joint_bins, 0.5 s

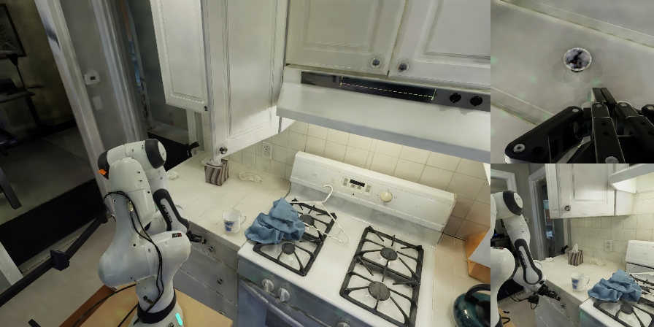R joints 53 40 -20 -135 -104 148 140, 437 140 -94, 60 -40 -70, 11 90 -42, 0. Camera -342 -504 980, 76 39 -52, 46 -89 0

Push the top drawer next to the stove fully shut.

145 92 128 89 142 110 132 94
